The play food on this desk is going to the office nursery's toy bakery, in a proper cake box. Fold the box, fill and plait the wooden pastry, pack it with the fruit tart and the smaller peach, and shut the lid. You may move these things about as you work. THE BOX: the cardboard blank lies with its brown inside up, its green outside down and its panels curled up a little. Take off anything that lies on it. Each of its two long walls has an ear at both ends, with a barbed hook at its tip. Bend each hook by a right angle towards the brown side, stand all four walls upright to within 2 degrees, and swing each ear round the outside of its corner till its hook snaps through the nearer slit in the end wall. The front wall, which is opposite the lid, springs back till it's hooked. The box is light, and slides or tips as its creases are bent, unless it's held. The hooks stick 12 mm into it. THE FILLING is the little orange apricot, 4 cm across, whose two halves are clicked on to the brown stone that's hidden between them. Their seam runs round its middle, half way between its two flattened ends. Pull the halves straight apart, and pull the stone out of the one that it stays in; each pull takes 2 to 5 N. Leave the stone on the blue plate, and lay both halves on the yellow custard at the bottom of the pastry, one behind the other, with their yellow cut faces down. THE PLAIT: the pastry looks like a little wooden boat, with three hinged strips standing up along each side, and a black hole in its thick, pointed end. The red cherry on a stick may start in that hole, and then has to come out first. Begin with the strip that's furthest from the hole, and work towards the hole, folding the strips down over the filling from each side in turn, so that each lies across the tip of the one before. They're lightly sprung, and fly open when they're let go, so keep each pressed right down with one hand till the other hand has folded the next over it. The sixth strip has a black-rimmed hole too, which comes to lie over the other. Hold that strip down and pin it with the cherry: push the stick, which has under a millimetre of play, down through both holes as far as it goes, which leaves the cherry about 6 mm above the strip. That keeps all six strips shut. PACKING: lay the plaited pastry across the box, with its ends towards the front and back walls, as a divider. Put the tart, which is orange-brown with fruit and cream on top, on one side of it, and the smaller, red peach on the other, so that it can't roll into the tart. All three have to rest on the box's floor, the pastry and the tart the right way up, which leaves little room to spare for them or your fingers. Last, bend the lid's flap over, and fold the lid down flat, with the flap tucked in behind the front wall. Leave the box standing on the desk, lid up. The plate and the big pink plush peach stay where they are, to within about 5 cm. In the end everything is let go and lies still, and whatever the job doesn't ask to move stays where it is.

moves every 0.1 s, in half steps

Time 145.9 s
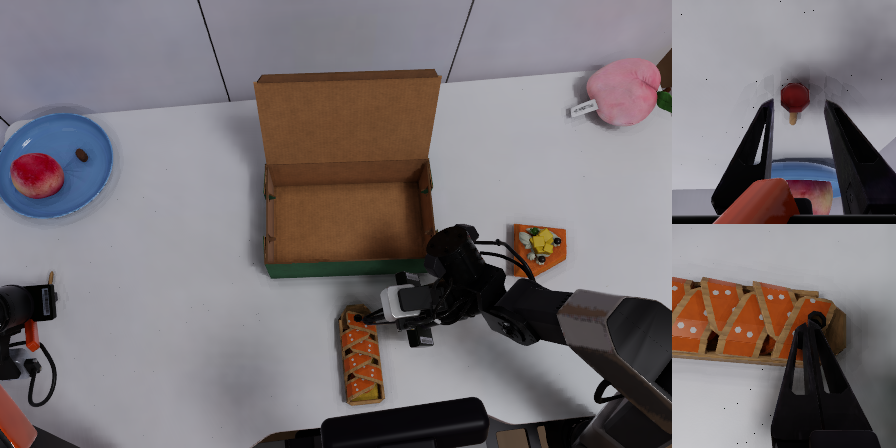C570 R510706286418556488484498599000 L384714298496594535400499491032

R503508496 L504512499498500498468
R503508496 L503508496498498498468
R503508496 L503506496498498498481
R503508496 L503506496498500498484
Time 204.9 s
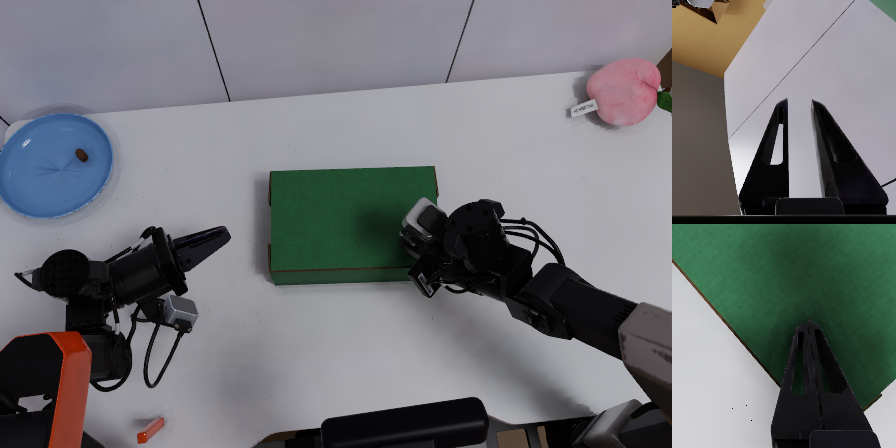C570 R524695314445570546564500577000 L463674311588502547462563568015

R500516502
R500512500
R500512500
R500512500
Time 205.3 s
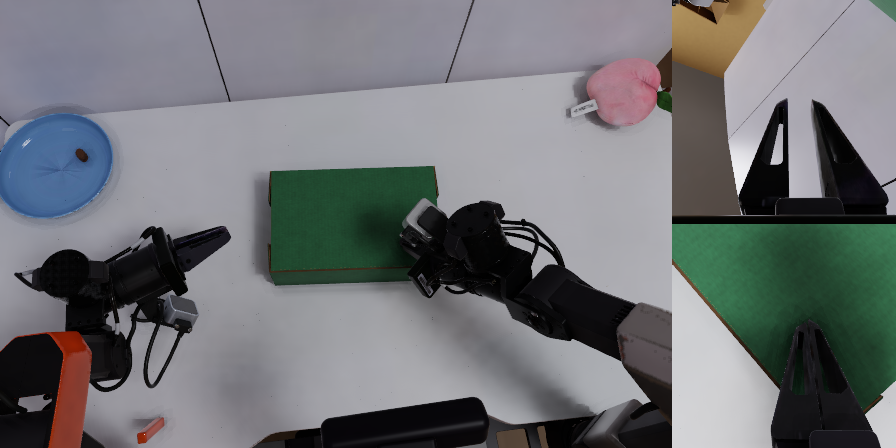C570 R524695314444569546564500577000 L463674311588502547462563568015

R500512500
R500512500
R500512500
R500512500
R500512500
R500512500
R500512500
R500512500
R500512500
R500512500
R500478500 L492500501502500500512
R500442500 L486500500500500500512
R533434497500500500520 L480500499500498500518
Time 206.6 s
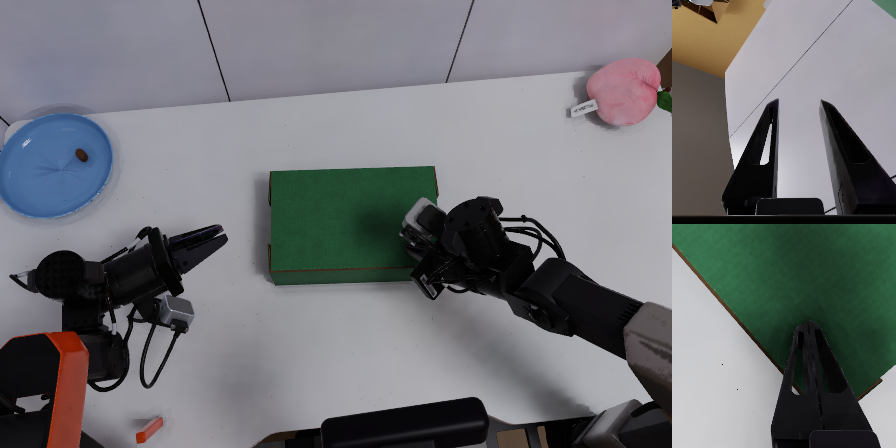C570 R526694312448575542563501577003 L462674311588502547462563568028

R557432498509500509520 L480500499500498500512
R581436497511502510535 L480502499500500500518
R587438496511504508522 L480502499500500500512
R589436498511506510532 L480502501498500498518
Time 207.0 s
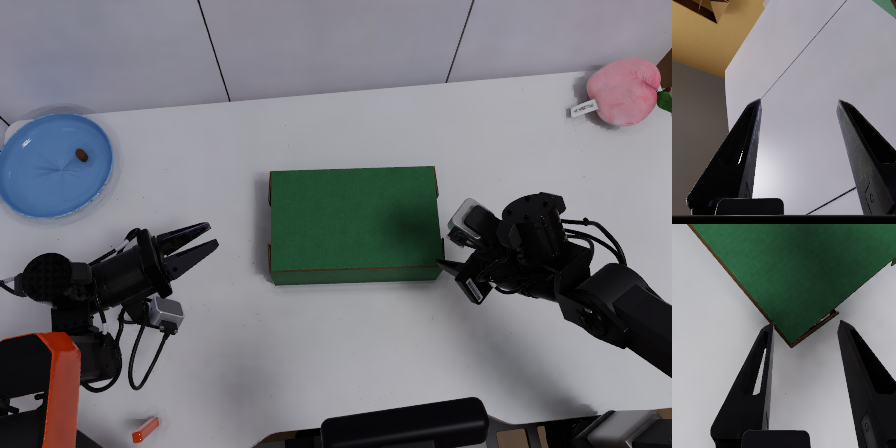C570 R540688309447575540562502578043 L458673311588502548462562568051

R589438498511504510522 L480502501498500498512
R558450506511506508512 L486504500500500500507
R522462513513508506500 L494504501
R500472512511502506500
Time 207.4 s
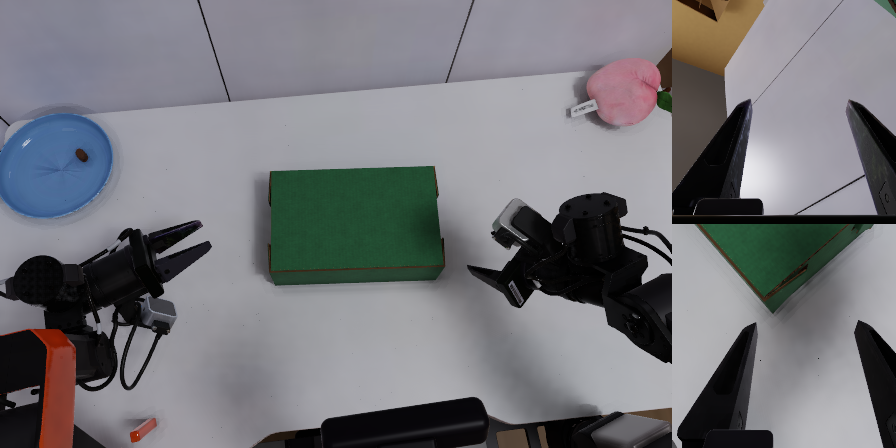C570 R550684307447574542564502577060 L456674311588502548462562568060

R496476512509500505500
R494476511509500505500
R494476511510500503500
R497480510508500503500
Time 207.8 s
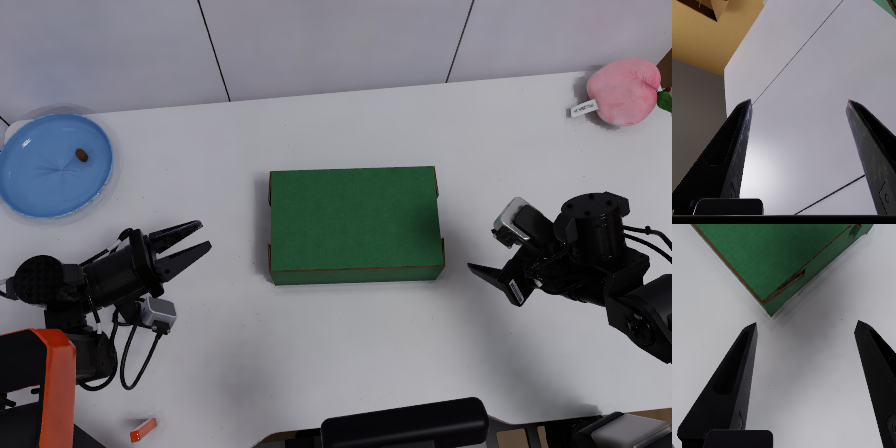C570 R550682308446572543564501577060 L456674311588502548462563568060

R497486506506500503500
R498494502
hold
hold
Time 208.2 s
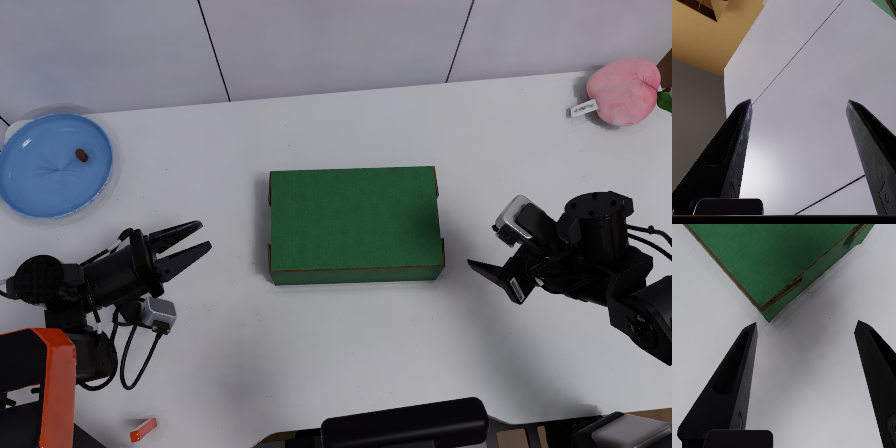C570 R550681309445571545564500577060 L456674311588502547462563568060

hold
hold
hold
hold
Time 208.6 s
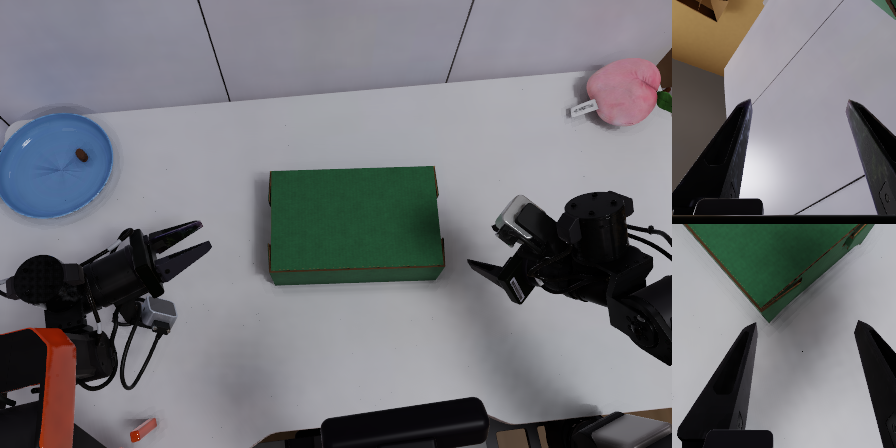C570 R550681309445571545564500577060 L456674311588502547462563568060

hold
hold
hold
hold
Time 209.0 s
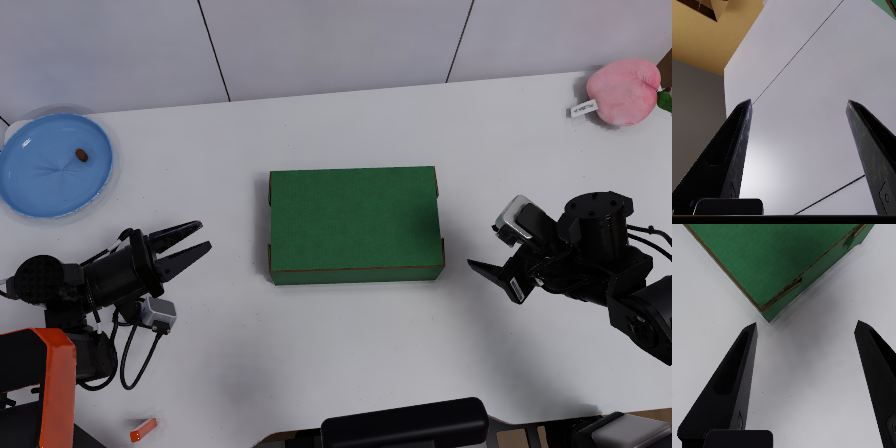C570 R550681309445571545564500577060 L456674311588502547462563568060

hold
hold
hold
hold
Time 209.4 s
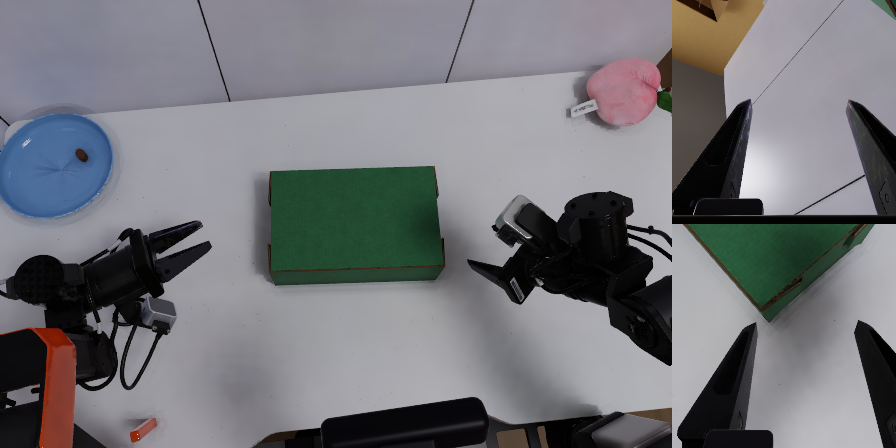C570 R550681309445571545564500577060 L456674311588502547462563568060

done
